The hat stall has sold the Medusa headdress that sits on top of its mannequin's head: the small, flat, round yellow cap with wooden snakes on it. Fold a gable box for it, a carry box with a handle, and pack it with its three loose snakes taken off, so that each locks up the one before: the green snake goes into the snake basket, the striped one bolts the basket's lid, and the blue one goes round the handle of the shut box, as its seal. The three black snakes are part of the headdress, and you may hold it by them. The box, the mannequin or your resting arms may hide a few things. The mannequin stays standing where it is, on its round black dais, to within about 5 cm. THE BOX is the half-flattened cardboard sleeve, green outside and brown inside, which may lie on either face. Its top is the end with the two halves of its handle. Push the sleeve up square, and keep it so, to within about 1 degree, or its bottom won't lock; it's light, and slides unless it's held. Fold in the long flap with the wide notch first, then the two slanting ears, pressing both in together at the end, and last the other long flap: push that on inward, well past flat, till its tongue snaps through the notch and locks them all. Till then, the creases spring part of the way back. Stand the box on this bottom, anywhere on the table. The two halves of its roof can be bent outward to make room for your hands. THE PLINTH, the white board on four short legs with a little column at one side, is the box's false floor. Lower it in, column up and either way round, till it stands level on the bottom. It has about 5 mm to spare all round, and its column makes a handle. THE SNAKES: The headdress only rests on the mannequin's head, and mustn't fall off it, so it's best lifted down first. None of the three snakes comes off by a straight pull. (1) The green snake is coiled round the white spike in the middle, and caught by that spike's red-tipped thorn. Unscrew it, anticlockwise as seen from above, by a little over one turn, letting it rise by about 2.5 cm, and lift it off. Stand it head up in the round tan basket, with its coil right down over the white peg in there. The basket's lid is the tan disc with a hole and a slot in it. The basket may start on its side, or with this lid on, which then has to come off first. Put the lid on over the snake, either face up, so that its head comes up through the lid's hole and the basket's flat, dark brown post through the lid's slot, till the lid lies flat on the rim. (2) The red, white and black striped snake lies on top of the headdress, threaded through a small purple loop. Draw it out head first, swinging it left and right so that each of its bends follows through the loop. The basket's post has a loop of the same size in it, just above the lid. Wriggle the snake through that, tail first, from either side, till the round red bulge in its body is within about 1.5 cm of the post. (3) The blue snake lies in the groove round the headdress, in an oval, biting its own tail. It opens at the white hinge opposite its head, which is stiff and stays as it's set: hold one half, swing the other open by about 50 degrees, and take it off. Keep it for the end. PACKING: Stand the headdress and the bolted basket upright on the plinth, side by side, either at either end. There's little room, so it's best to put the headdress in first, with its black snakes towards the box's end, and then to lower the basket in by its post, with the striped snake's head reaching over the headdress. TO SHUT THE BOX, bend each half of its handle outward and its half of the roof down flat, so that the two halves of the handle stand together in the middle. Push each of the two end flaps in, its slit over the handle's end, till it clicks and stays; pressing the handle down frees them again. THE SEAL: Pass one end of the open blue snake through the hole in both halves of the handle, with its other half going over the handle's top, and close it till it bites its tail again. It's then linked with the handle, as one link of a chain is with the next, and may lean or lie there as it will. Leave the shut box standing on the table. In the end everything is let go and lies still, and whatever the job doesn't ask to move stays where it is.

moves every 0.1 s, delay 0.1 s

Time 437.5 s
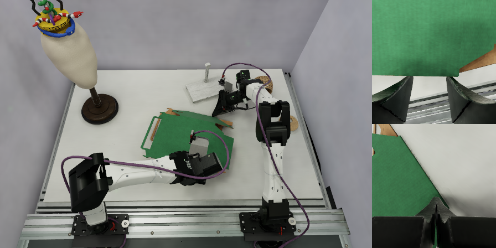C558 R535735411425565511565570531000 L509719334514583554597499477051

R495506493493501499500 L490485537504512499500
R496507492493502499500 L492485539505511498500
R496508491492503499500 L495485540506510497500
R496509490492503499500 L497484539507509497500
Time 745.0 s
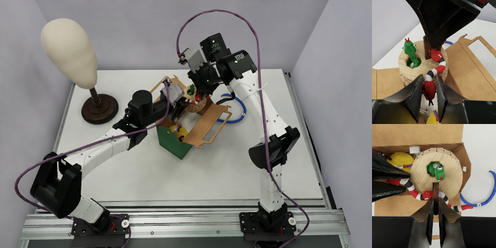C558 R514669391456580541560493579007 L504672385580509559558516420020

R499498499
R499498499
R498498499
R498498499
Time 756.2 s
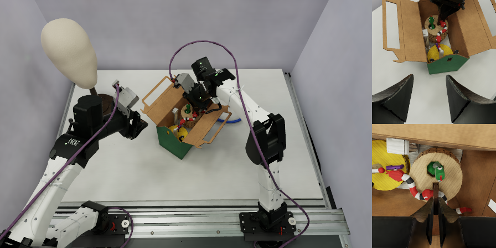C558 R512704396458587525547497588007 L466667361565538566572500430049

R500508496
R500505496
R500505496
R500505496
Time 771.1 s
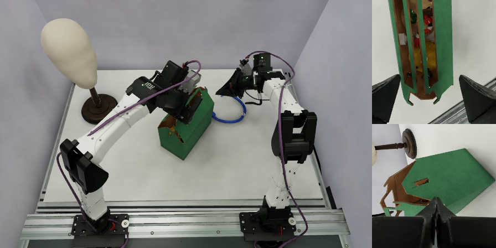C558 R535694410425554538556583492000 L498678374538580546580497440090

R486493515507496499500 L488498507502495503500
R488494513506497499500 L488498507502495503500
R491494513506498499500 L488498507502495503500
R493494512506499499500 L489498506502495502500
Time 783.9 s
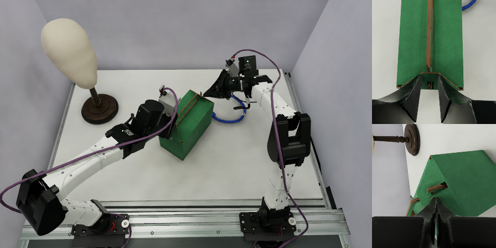C558 R522693407424552539557582503000 L490688368547555569584497445025

R527504532499499497500 L492504485
R526508532 L492504484
R538518527502501490500 L489506479500500502500
R546525518504502484500 L487508475
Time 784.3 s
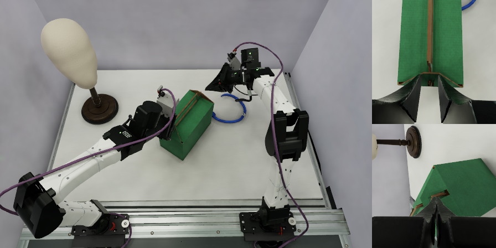C558 R525690413424552538558581504000 L489687367548553570584497445025

R540521515506502485500 L488511476499499503500
R545521516510503480500 L486510473498499503500
R549523515511504477500 L484509472498498504500
R555524513513504473530 L483507470498498505500
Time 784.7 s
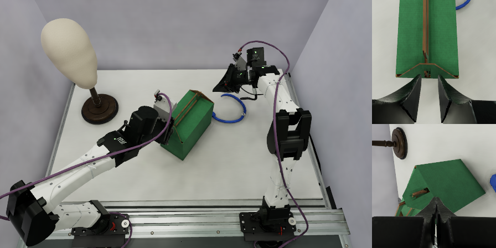C558 R533694414430559541567574507000 L488685362550551570582497443025

R559523510514505471530 L483503469497498505500
R562519508515505470526 L486497475497497505500
R563514509516505469500 L488493480497496504500
R563510513518505469500 L493488484497496503500
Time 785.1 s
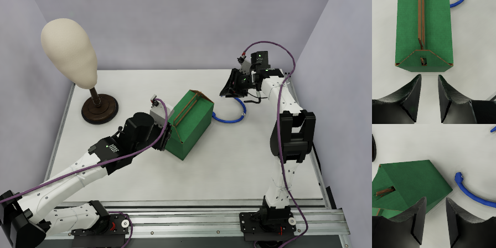C558 R545701413446570546582556511029 L486682356550551570581499442025

R563510515519505469500 L496480487499495502500
R564512516519505469500 L499478487500495501474
R564512517519505468500 L500479487500494500474
R561518519519505470500 L501485488500494501484
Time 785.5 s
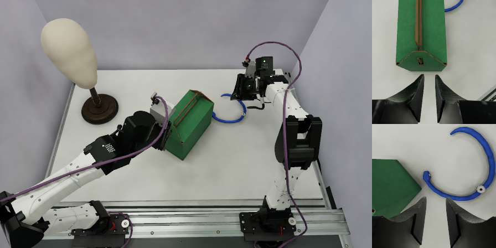C558 R557706412464575555593533515029 L488674353551549571582499442008

R558523520518505472500 L500489490499494501500
R551522520516505477500 L499494492499494502500
R541521522514505483500 L498498494499494502500
R532515523512504488500 L497500494499494502500
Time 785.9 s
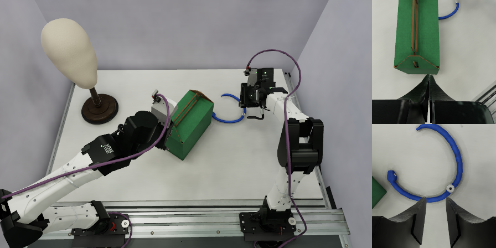C558 R567715411480576562598512517029 L490667351551546573582499443000

R525512522510504491500 L497501494499494502500
R522513520508504493500 L497501495499494502500
R520516516506504494500 L496501496499495501500
R519520513504504495500 L495502496498495501500
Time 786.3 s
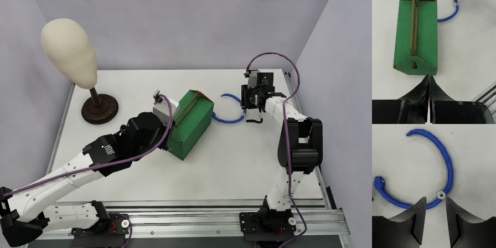C558 R569717414484572568598505518029 L492666350550545574583499444000

R519522512502504495500 L495503496498496502500
R519522512501503495500 L496502496498496502500
R518522511501503495500 L496502495499496502500
R518523510501503496500 L496503495499496502500
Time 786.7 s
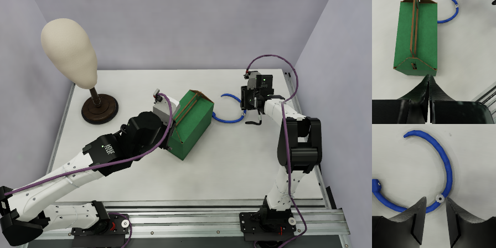C558 R570720415484571569598505518029 L492664350550544575584499445000

R518521509501504496500 L495505495498496502500
R518518509501504496500 L494505496498496502500
R518515509501504496500 L494505497498496502500
R518513509501504496500 L494506496498497502500
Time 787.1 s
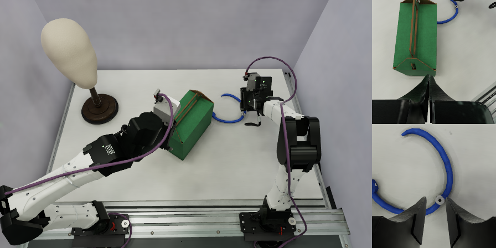C558 R570722415484570569598504518029 L492664350549544575584499445000

R518513508500504496500 L494506496498497502500
R518514508500504496500 L494506496498497502500
R517513506499503496500 L494506496498497502500
R514508506500503497500 L494506496498497502500
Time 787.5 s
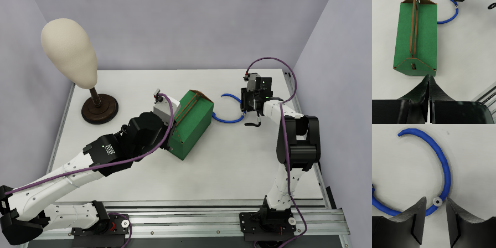C558 R571724415486571569599504517029 L492664350549544575584499446000

R513506506501502497500 L495505497498497502500
R513506506501502497500 L496504497
R513506506501502497500 L497502499
R513506506501503497500
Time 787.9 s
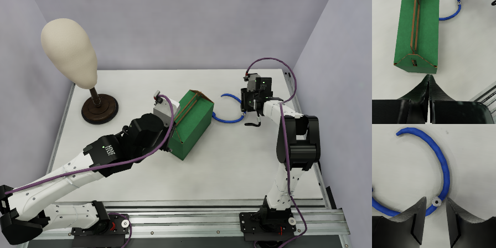C558 R571724415486571569598503517029 L491665349547546575585500447000

R513506506500503497500
R513507505500503497500
R512507505500503498500
R512507505500502498500
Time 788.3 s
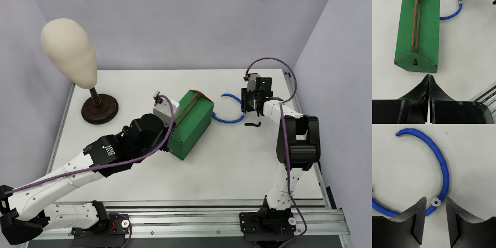C558 R571724416486570570599503517029 L491666349546546576585500448000

R512507505500502498500
R512507505500502498500
R512506505500502498500
R512507505500503497500
R511506505500502498500
R508503505
R507502505
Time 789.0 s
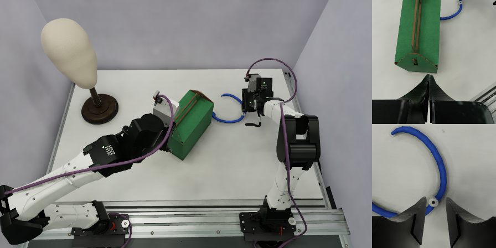C558 R572725416487571569599502516029 L491665349546546576585500448000

R507502505
R507502505
R507502505
R506502505
R505499505
R502497505
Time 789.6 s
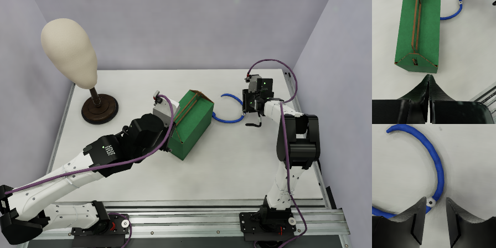C558 R574727416488572569599502515029 L491665349546546576585500448000

R501495504
R501495504
R501495504
R501495504
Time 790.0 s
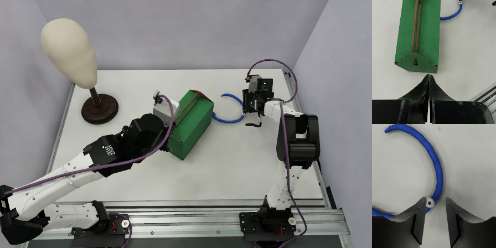C558 R574727416488572569599502515029 L491665349546546576585500448000

R501495504
R501502508
R502508512502499499500
R502507512
R502508514
R501502516503499500500
R501499518504499500500
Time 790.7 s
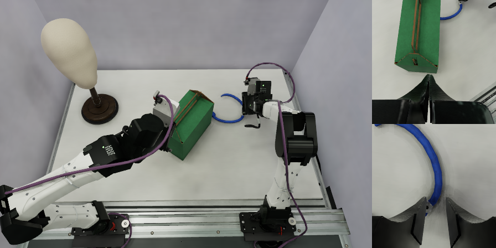C558 R575733417488573567599501516029 L491665349546546576585500448000

R500497515504499500500
R500498512504499500500
R499497511504499500500
R499499511503499500500
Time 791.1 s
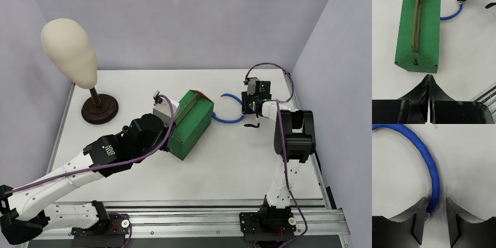C558 R575735419489573568599500516030 L491665349546546576585500448000

R499502510
R499502510
R499499510
R499499507
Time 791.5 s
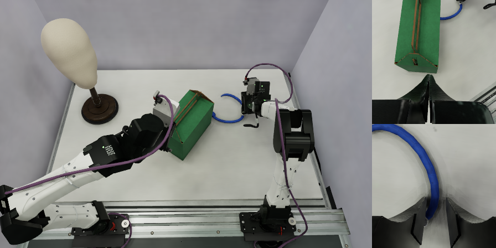C558 R575736421489572569599500516030 L491665349546546576585500448000

R498499505
R498499503
R499500503
R499500503
R498499503
R499499503
R499499503
R498500503
R498499503
R499499503
R499500503
R499500503
R498500503
R498499503
R498500503
R498499503
R498499503
R499500503
R499499503
R499499503
R498499503
R498499502
R499500502
R498500503
R499499503500500501471
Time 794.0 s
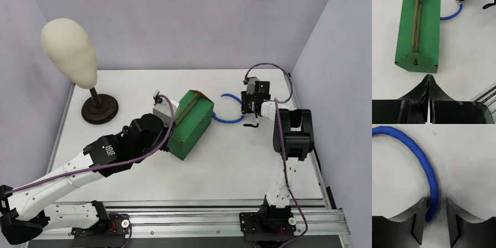C558 R575736422489571570599500516030 L491665349546546576585500448000

R499500502500500501471
R499500502500500501480
R499500502500500501489
R499500502500500500489
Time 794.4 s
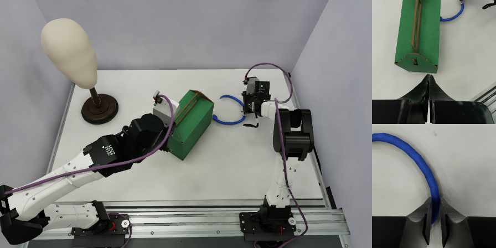C558 R575736422488571570599500517012 L491665349546546576585500448000

R499500502500500500489
R502476507
R505453511499499501490
R508430514499498501490
R509416513499497501490
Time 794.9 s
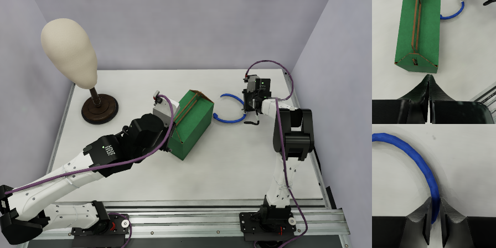C558 R576731424489571569599500517012 L491665349546546576585500448000

R505413499497492502490
R499413484495487503490
R493413472493482503490
R491435471494485503490
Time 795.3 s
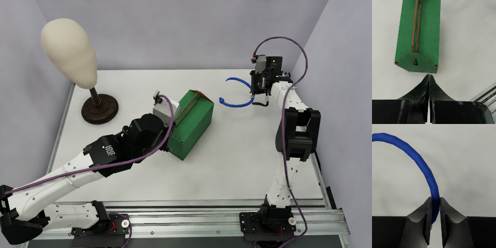C558 R580709430486571569598499521012 L491665349546546576585500448000

R489434467494483503490
R484438457491481504490
R480431452490479505490
R474447448488484505490
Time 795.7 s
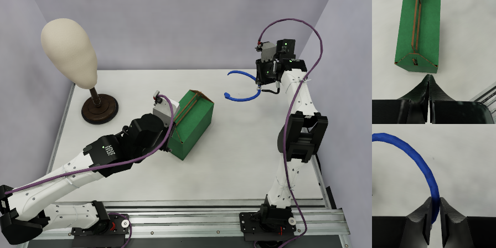C558 R580688425476572565594500534012 L491665349546546576585500448000

R467480441483488506490
R462508436477492506490
R467509446480494505490
R463496448485495505490
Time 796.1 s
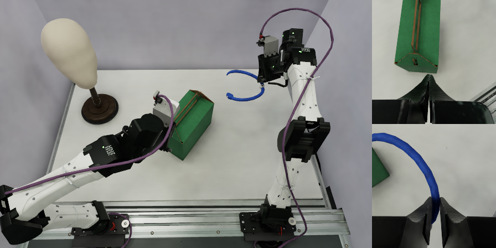C558 R575681415469578554591506542012 L491665349546546576585500448000

R463487448489497505490
R462485443488499505490
R468485451490500505490
R468488452490501504490
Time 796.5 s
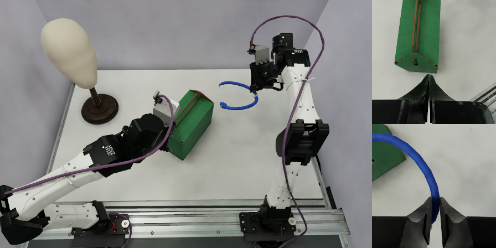C558 R567682404466583544589513544012 L491665349546546576585500448000

R470493451488503504490
R467497445485503503490
R472494454488502503490
R471494454489502503490
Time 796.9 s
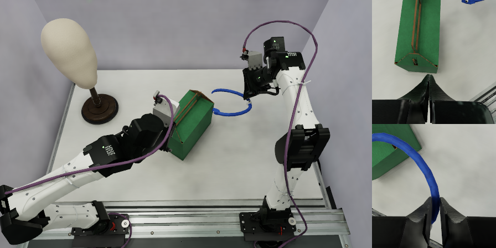C558 R559682394464586537588519543012 L491665349546546576585500448000

R471497453489503503490
R469500449487503503490
R472497455489503503490
R474498462492503503490
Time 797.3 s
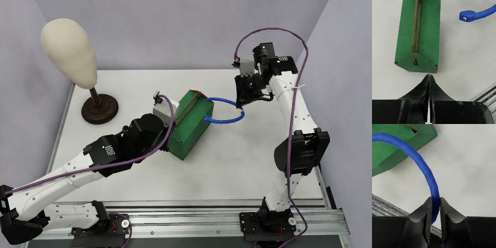C558 R551683385463588529588524541012 L491665349546546576585500448000

R479501468494504502490
R480503471495503502490
R480500477497502502490
R483498482498502502490
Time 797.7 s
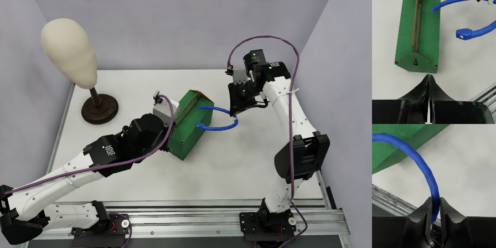C558 R545686378463590524589527538012 L491665349546546576585500448000

R486497485499502502490
R488497485499502502490
R488496484
R488495484
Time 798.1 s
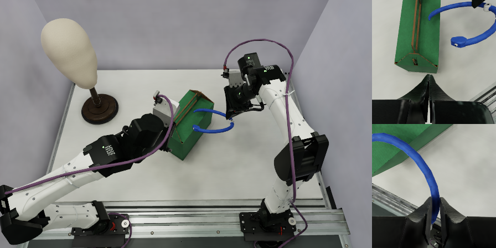C558 R542687376462590523589528537012 L491665349546546576585500448000

R488495483
R490495485
R493494486
R495493489
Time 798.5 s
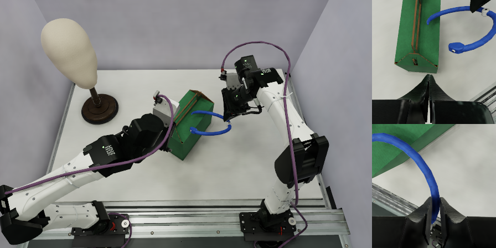C558 R540688375462590523589528537012 L491665349546546576585500448000

R496492489
R496493488
R496493488
R496493488
R496493488
R496493487
R496493487
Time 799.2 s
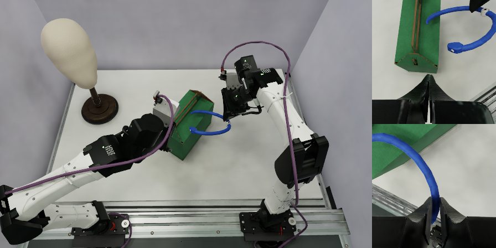C558 R540688375462590524589528536012 L491665349546546576585500448000

R496493489
R497495490
R498496491
R498496491
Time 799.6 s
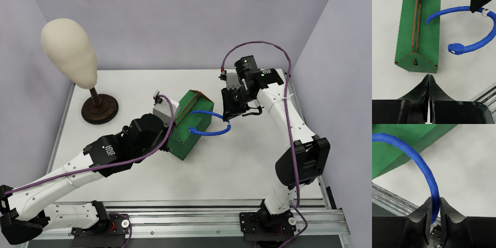C558 R539687374462589524589528536012 L491665349546546576585500448000

R498496491
R497496491
R497496491
R498497491
R499497492
R499498492
R499498492
R499498492
R499498493
R499498493
R499498493
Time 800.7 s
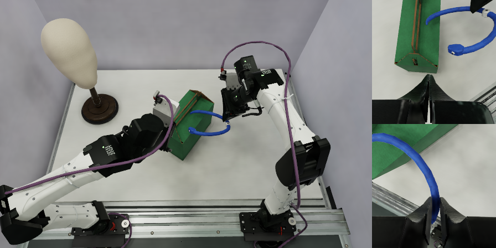C558 R539687374462589524589528536012 L491665349546546576585500448000

R499499493
R499499493
R494501496497506498490
R489503499497513495490
R483502504497512495490
R481501510498509497490
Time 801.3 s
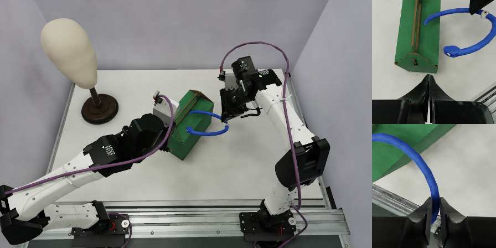C558 R537687373465590525591527532012 L491665349546546576585500448000

R481498516499506498490
R482497518499505499490
R480497516499503499490 L501503500496495501500
R478496516 L501505499491490503500
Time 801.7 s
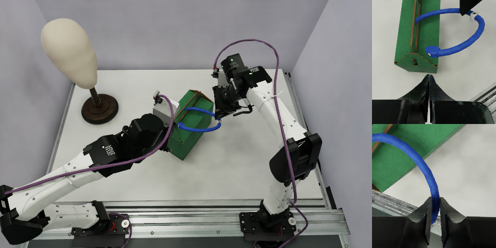C558 R531686376468591527593525527012 L491665349546546576585500448000

R478498516 L501508500487485504500
R479501514 L499513500485482506500
R480505513497501499490 L494519500483480508500
R480506513497501499490 L491520498483479509500
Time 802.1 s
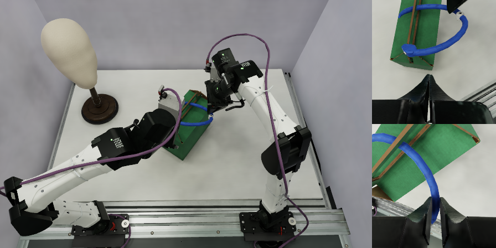C558 R524685381467590528593526528012 L494665349539554575590496457000

R479506513497501499490 L490519498483479509500
R479506513498501499490 L489519496483479509500
R486505508498501498490 L488520495482479509500
R493505503498501498490 L487519495482478510500
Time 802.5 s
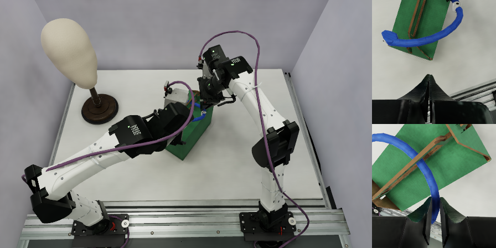C558 R518686385466590527592526528012 L495667349524567571596494473000

R499504500498502498490 L491517503487483509500
R500503500 L493514509491488508500
R500502501 L494512512495493507500
R499502500 L492508512497495505500
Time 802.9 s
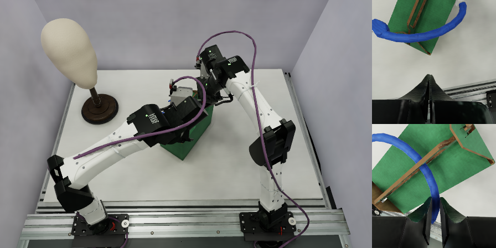C558 R517686386467591527593526527012 L497670350513575565599496485000

R499502500 L493506512498496504500
R499502500 L495506511498497504500
R499502500 L497506511498497504500
R499502500 L498507511498498505500
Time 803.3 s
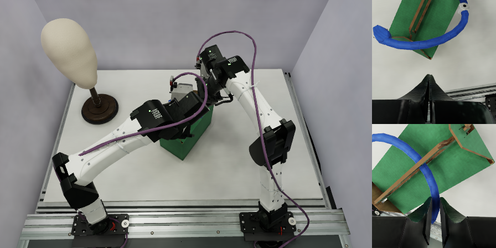C558 R517686386468591527593525526012 L498670353511575565599496487000

R499502500 L497508510497498505500
R499502501 L497508510497498505500
R499502501 L496507510498499505500
R499502501 L494508507497499505500
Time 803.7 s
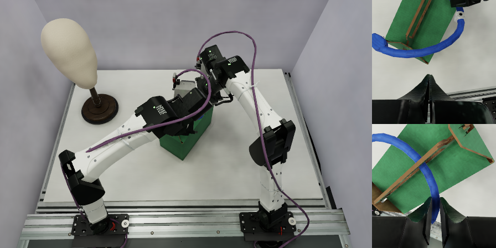C558 R517686386468591527593525526012 L500670355511575565599496489000

R499502501 L493508504497500505500
R499502501 L492507503497500505500
R499502501 L492508503498500505500
R499502501 L492508503498500505500
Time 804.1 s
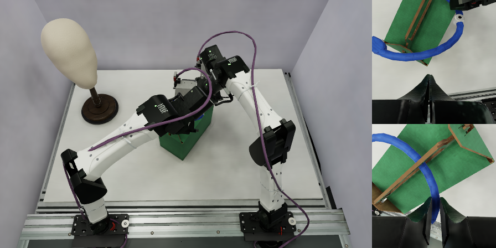C558 R517686386468591527593525526012 L500670356510575565599496489000

R498502501 L492508503498500505500
R498502501 L492508503498500505500
R498502501 L492508503498499505500
R498502501 L492508503498499505500
R499502501 L492508502498499505500
R499502501 L493508501498500505500
L493508501498500505500
L493508502498500505500
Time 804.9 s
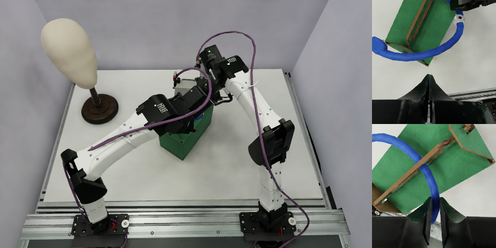C558 R517687386468591527593525526012 L500670356510575565599496489000

L494508501498500504500
L494508501498499504500
L494508501498499504500
L494508501498499504500
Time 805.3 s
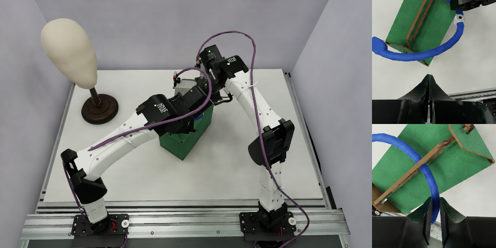C558 R517687386468591527593525526012 L500670356510575565599496489000

L494508501498499504500
L494508501498499504500
L494508501498499504500
L494507501498499504500
L495506501498500504500
L497504500
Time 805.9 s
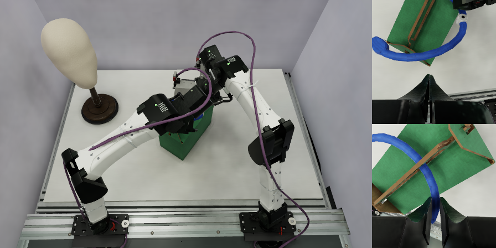C558 R517687386468591526593525526012 L499671357508576564599498489000

L498502500
hold
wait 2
L498502506
L497506511500500500500
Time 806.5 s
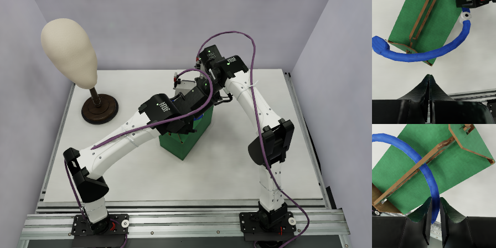C558 R517687386468591526593525526012 L498672357507577563599500489000

R499500497499499500490 L495504517502499500500
R499500495498498500490 L496502521505499499500
R498501492498497500490 L497500522506503498500
R498501490497496500490 L496499523506508497500
